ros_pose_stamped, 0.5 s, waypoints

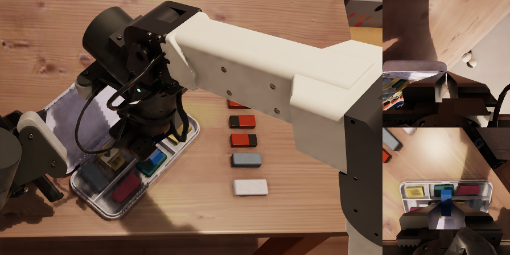R 277 -47 59, 1 0 -100, -73 69 -1, 18. L 311 98 74, 84 -28 -46, 53 57 63, 2. Camera -22 4 696, 45 -16 -88, -6 -99 15
right_pose: {position: {x: 0.2768, y: -0.0471, z: 0.0593}, orientation: {x: -0.396, y: 0.918, z: -0.004, w: 0.002}}
right_gripper: {position: 0.0181}
left_pose: {position: {x: 0.3114, y: 0.0979, z: 0.0738}, orientation: {x: 0.449, y: 0.725, z: 0.119, w: 0.508}}
left_gripper: {position: 0.0021}

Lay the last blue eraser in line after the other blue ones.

right_pose: {position: {x: 0.3180, y: -0.0783, z: 0.0638}, orientation: {x: -0.481, y: 0.877, z: -0.003, w: 0.004}}
right_gripper: {position: 0.0053}
left_pose: {position: {x: 0.3115, y: 0.0979, z: 0.0739}, orientation: {x: 0.453, y: 0.723, z: 0.116, w: 0.508}}
left_gripper: {position: 0.0000}
